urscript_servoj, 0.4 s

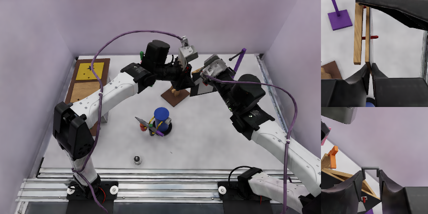R joints 28 61 48 21 5 -42, 360 -155 357, 91 39 14, 21 -73 65, 28. L joints -40 105 97 -19 34 6, 336 -98 269, 20 -91 -37, -95 -28 16, 5. Camera -133 7 827, 54 2 -84, 1 -100 -3
servoj([0.4879, 1.0615, 0.8379, 0.3704, 0.0827, -0.7299]) # right
rq_move(172) # right
servoj([-0.7041, 1.8249, 1.6973, -0.3348, 0.5978, 0.1051]) # left
rq_move(240) # left

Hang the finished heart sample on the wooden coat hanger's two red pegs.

rq_move(255) # right
servoj([-0.6987, 1.8362, 1.7136, -0.3566, 0.5992, 0.1395]) # left
rq_move(255) # left
